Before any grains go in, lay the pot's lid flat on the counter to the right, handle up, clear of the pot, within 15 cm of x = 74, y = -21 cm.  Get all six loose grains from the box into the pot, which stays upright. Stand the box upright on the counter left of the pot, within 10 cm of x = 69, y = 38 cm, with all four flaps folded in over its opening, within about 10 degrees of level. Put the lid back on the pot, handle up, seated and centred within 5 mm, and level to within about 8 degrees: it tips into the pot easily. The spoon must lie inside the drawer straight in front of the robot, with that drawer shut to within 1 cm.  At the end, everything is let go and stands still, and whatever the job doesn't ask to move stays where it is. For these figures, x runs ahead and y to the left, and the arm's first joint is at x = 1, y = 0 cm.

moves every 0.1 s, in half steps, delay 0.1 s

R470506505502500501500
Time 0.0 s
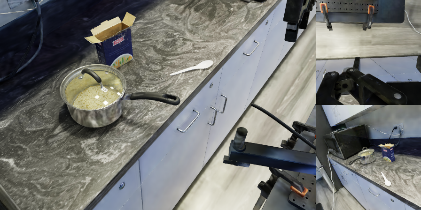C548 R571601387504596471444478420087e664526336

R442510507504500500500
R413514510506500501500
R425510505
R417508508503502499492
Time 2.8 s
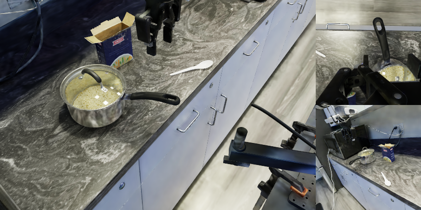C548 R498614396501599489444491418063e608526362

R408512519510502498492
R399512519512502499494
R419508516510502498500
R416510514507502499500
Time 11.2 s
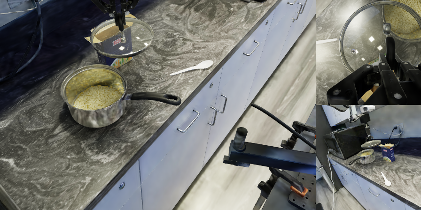C548 R478617428502600501401503486015e583544374

R531502539497562505490
R531502539499562506490
R530502541499562506490
R530502541499560506490
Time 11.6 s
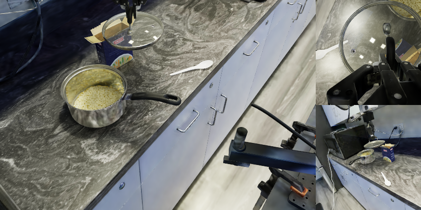C548 R484617436503600501401503515015e586542375

R529500538499560506490
R528500540499560506490
R528500540499560506490
R527500539499560506490
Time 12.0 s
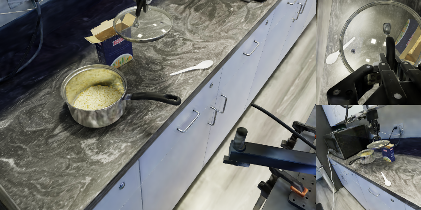C548 R491617444503600501409502542015e588540375

R526500541499562506490
R526500541499562506490
R525500543499560506490
R525500543499560506490
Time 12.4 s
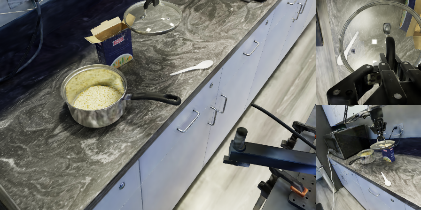C548 R498616451503600500426502567015e590539377

R522500544501560507490
R522500544501560507490
R521500541501560507490
R519506537499560506490
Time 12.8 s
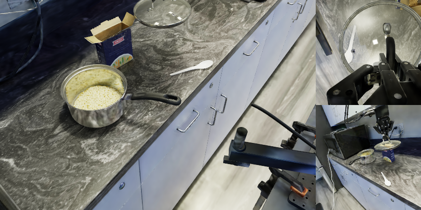C548 R505617459503600500448501585014e591539378

R515510535501560507490
R512524533501556507490
R509538534501554507490
R502562526499538506490
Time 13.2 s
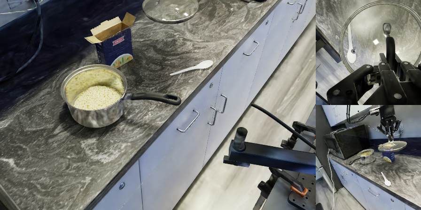C548 R511619465503600500473501596014e592539379

R494582520499526506490
R487598516502516505490
R482584513502510505490
R479586509503508504490
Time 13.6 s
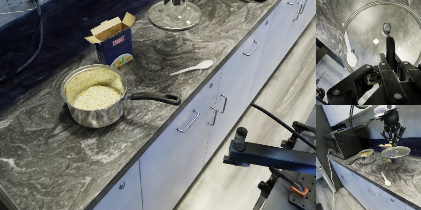C548 R514630468502600499482501598014e592540380

R476586507502508505490
R476594507502508505490
R475578505502506505490
R475580505500506504490
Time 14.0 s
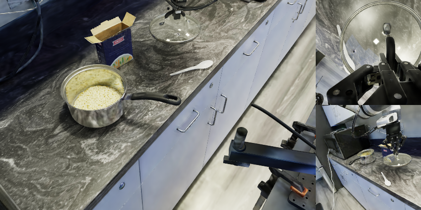C548 R515642468502600499484501599014e589542381

R473574504502506505490
R470570505502504505490
R472564506502504505490
R473556504502504505490
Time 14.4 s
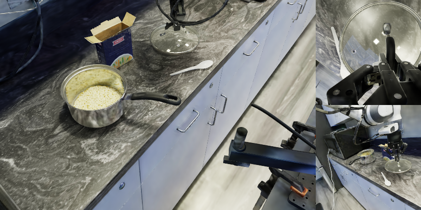C548 R515652468503600500485501599014e587545383

R473546504502504505490
R471538503500502504490
R471532503499502506490
R471530503501502507490
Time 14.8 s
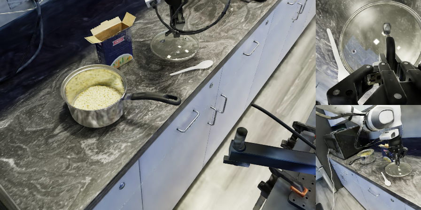C548 R515657468503600500486501599014e585547383

R470528505501502507490
R473530504501502507490
R473528504499502506490
R473522504
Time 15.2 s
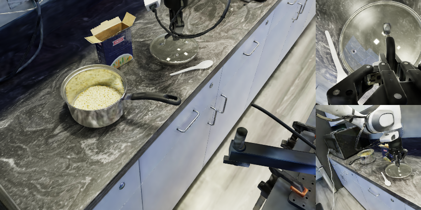C548 R515660468503600500486501599014e584548384

R473518504
R472512506
R472510506502500505490
R472510506502500505490
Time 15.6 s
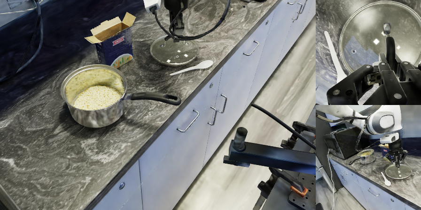C548 R515661468503600499486501599014e584548384

R472510506
R475510505
R483506507
R489502508
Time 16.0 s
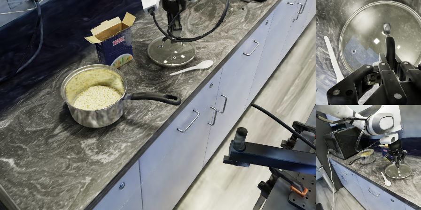C548 R512662468501600500486500599014e584549384

R494500508
R498498504
hold
hold
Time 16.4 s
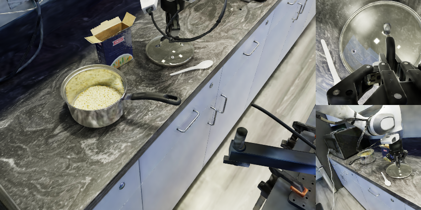C548 R511662469500600500486500599014e583550385

R502498496
R502498496
R502498496
R502498496
R502498496
R502498496
R502498496
R502498496
R502498496
R502498496
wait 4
R501498498500500500529
R501498498500500500529
R501498498500500500529
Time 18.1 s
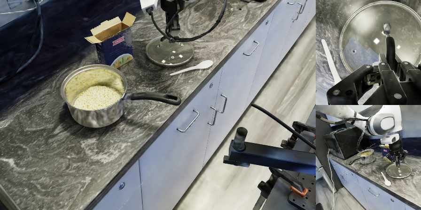C548 R511662469500600500486500599024e583550385

R504502497500500500520
R504506497498500499511
R504510497
R504510497
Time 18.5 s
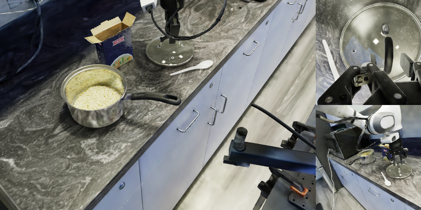C548 R511661469500600500486500599044e583549385

R503510499
R502508501
R502508501
R501506503
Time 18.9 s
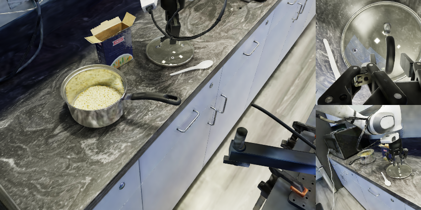C548 R511661469500600499486501599044e583549385

R499506502
R498504504
R493456505502500501508
R487408507502500501508
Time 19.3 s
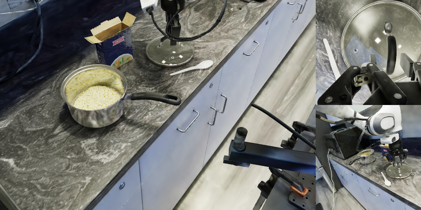C548 R511662468501600499486501599046e584549385

R480402508495492513511
R480408508489486526505
R480434508484478534508
R481456510479474539500
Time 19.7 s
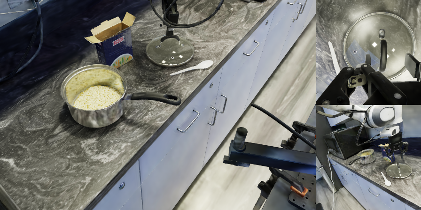C548 R507650470491599496482502598058e586547386

R476470510478472541507
R468474508479470543500
R461474509481470544507
R458474511481468544505
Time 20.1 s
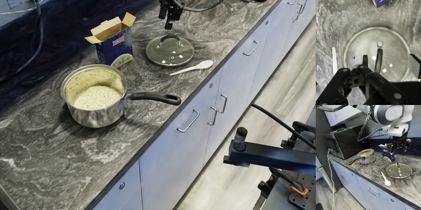C548 R504647471471594483468507595066e591547391

R456476515482468542508
R456480519482468542500
R455484521482470542507
R454486523481470544500
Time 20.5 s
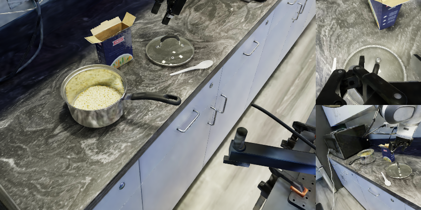C548 R498643471455584469453508588074e594551398

R456488524483472541509
R460490524485474537500
R465492522488478532500
R472494519491484520500
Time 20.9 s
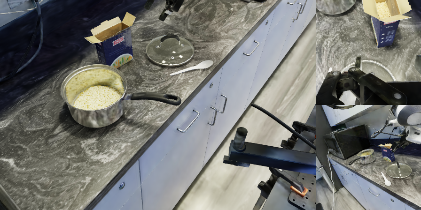C548 R493641472444570456442505581083e595558406

R475494516492486519500
R476494515492486519500
R476492515491486520500
R480494516490486522500
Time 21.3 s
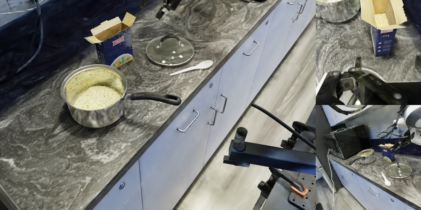C548 R490640473441563450437503577083e595566411

R486498518493490517500
R492502516496492512500
R493502512497496505500
R496500507
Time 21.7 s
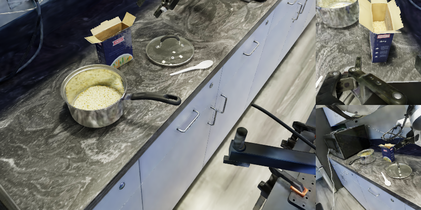C548 R489640474439558446434500575083e595571414

R497500505
R500500504
R502502505
R503504504
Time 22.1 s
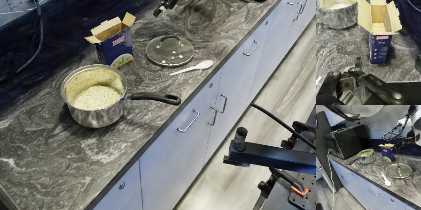C548 R488639475439557445433500574083e595573415

R501504503
hold
hold
hold
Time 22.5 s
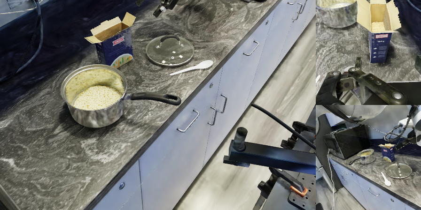C548 R488640475439557445433500574083e595574415

hold
hold
hold
hold
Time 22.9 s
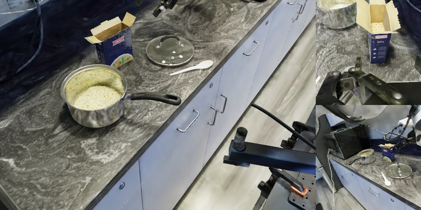C548 R488640475439556445433501575083e594575415

R487524486501498498500
R470546475501496498500
R462558469
R450568462
R442570460505498498500
R444562465507500499500
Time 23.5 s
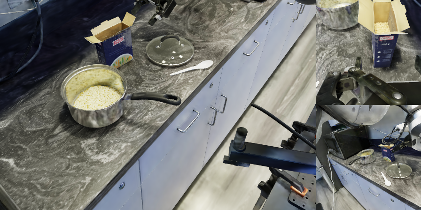C548 R483647469440556442432503573083e592578415

R449554468509500500500
R457546475508500502500
R466538479508500502500
R472532485506500501500
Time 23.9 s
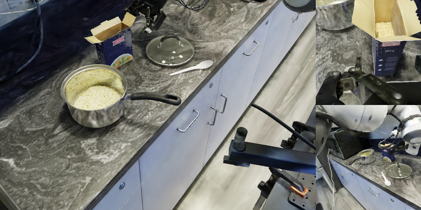C548 R476654463441556442431503573083e588581413

R477528488505502503500
R482522495505502503500
R484520496507502504500
R484518496507502504500
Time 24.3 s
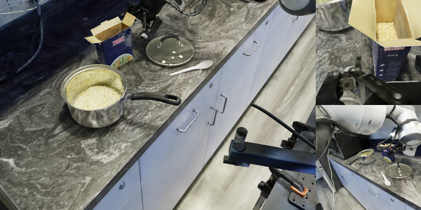C548 R474656461441557442431503573083e587582412

R483520493507502504500
R482522491505502503500
R483522489505500503500
R486520492505500503500
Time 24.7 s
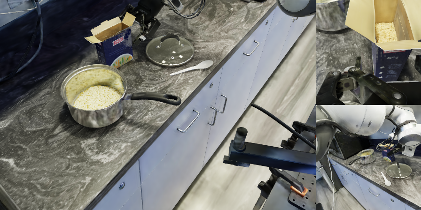C548 R472657460441557442431503573083e586582412

R488516496505502503500
R490512502505502503500
R492510502505502503460
R492510502505502503460
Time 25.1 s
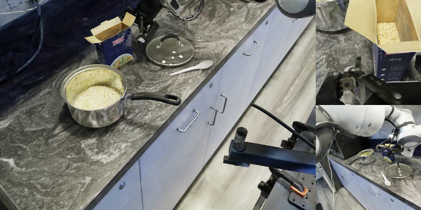C548 R472658459442557442431503572080e586583412

R492510502505502503460
R493508501505502503460
R496506498504500502460
R499504497502500501460
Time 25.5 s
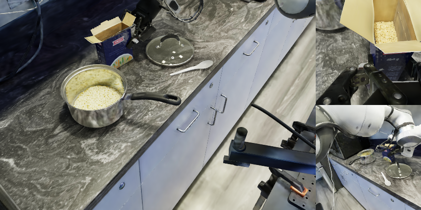C548 R470659459441557444432501573044e585583412

R503502499502500501460
R503502499500500500460
R504502500500500500460
R504502500
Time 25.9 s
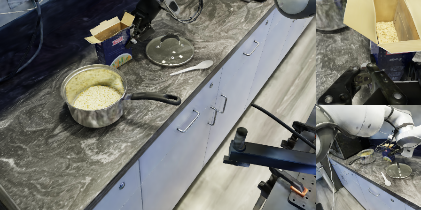C548 R470659459440557444432500573044e585583412

R504502500
R504502500
R504502500
R504502500
R504502500
R504502500
R504502500
R504502500
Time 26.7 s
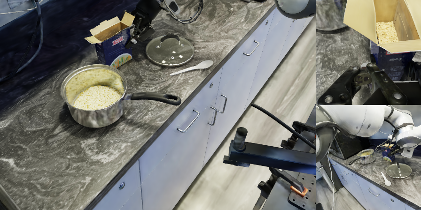C548 R470659459440557444432500573044e585582411

R504502500
R504502500
R504502500
R499464497
R497424494
R485406485510492512490
R475390475517486523490
R465392463525480534490
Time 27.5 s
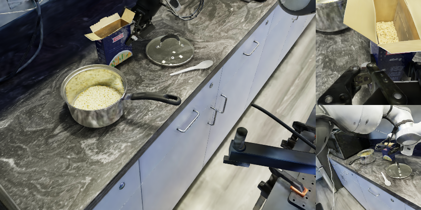C548 R470653459440558445430495571044e586578410

R457400457526478541490
R451406451526478545490
R449408450525478547490
R449412450525478547490
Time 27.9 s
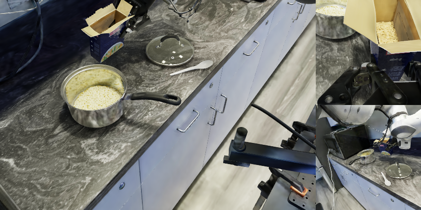C548 R465644454436555446425471560044e586571407

R449412450525478547490
R450418449525478547490
R453422448526478548490
R457430450526480548490
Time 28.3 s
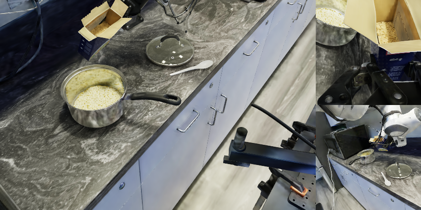C548 R459637448432550446427448544044e587566405

R460434452526480548490
R462440452527480546490
R465442452529480547490
R465444452528482549490
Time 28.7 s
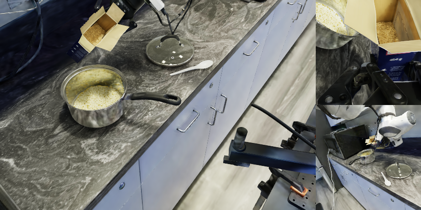C548 R454635440429545446435429525044e587564403

R466446450528482549490
R466446450528482549490
R466446453528482549490
R467444455527482551490
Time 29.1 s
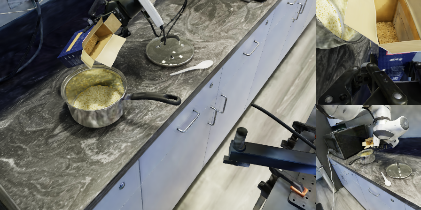C548 R451635432426540445449414506044e587562402

R468442458527482551490
R470440463529480547490
R470438471531480544490
R470436475534480543490
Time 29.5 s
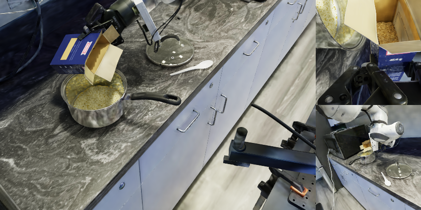C548 R448635425426535443467407485044e587562402

R470436480535482541490
R472438480536480542490
R475440480537480540490
R476440481538480539490
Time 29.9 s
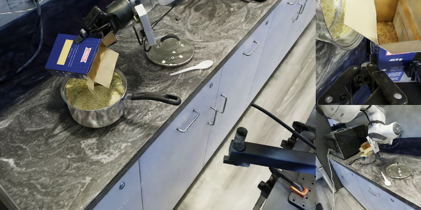C548 R446633421426533441486407465044e586561401

R476442481540480540490
R479442480541478538490
R482444479541478538490
R484444478541478538490
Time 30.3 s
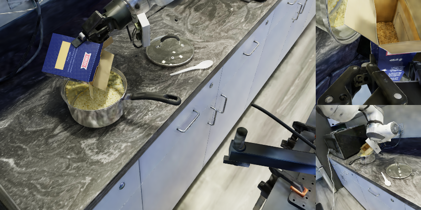C548 R445632417427534440506416446044e586561401

R486444479541480538490
R491444475540480540490
R497442471538480543490
R503442470536480544490
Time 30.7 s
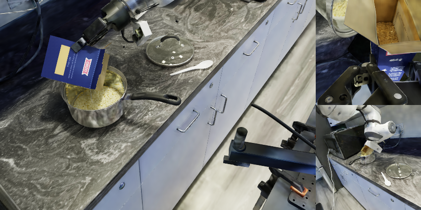C548 R445631413428534439525431432044e587559400

R509440471535482546490
R512438473534482547490
R514436474531484548490
R512434473530484550490
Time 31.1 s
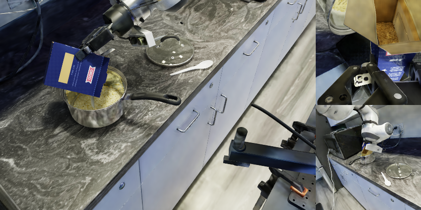C548 R448631408429533438544451424044e589556399

R512434473530484550490
R505434482520488538490
R501434485520490535490
R499432486518490534490
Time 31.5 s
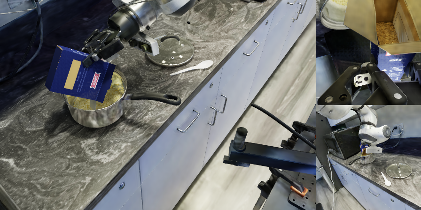C548 R451631403429530436557471423044e592554399

R499430486518490534490
R495432493512494529490
R494430494510494528490
R494430494510494528490
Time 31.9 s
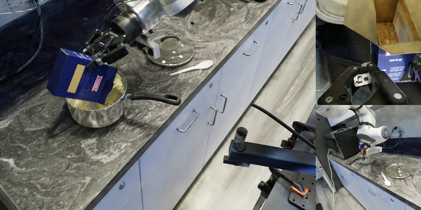C548 R453631400430529435563484424044e593552399

R492430494510492528490
R493430492511492531490
R491430495508494527490
R489430499502496522490
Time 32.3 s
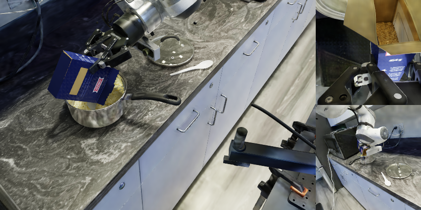C548 R454630398430529435567495426044e594551399

R487430502498498517490
R484428505496500516490
R481428506494500515490
R481428506495500513490
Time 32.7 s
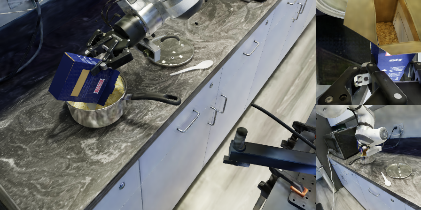C548 R455630398429528435567498426044e595550399

R485436508496500512490
R486454509498498508490
R490476506
R493494505
